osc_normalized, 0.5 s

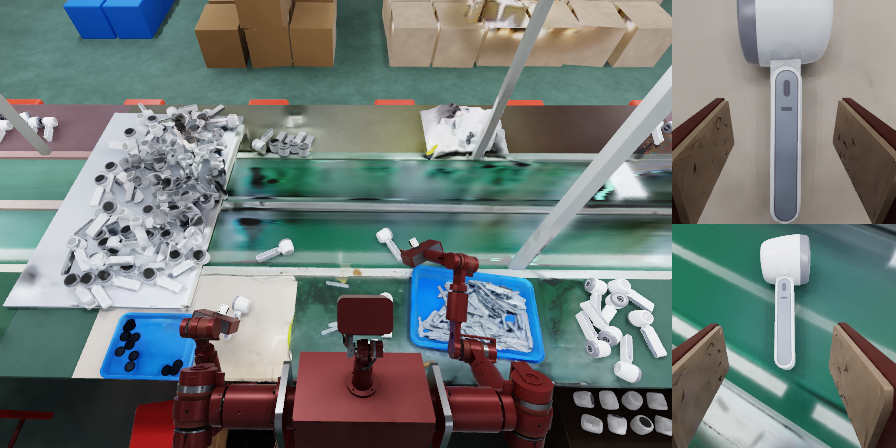R 627 -225 108, 59 35 -73, 50 -86 -1, 46. L 337 462 89, 42 -12 -90, -28 -96 0, 46. Camera -115 45 1363, 57 2 -82, 1 -100 -1

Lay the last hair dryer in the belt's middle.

[0.000, 0.000, 0.000, 0.000, 0.000, 0.000, -0.24, -0.016, -0.009, -0.258, -0.059, -0.188, -0.026, -0.22]
